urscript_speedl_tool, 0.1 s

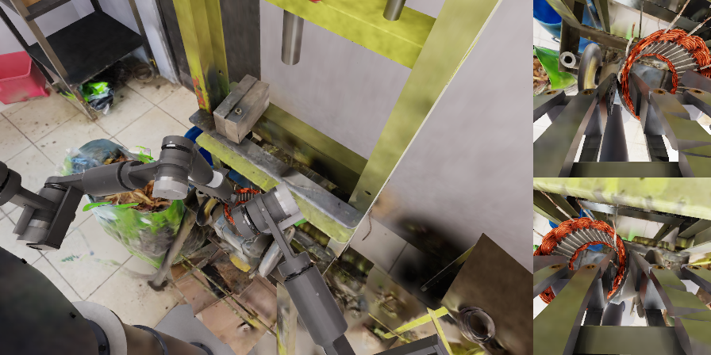R 3 805 362, 11 89 44, 91 9 -41, 19. L -101 806 404, 17 97 16, 92 -9 -39, 19. Camera 1654, 0 86 51, 100 0 0

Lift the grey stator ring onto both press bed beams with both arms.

speedl(in_tool([-0.026, -0.006, -0.013, 0.02, -0.03, 0.03]), a=5) # right
rq_move(255) # right
speedl(in_tool([-0.010, -0.016, -0.014, -0.01, 0.02, 0.03]), a=5) # left
rq_move(255) # left
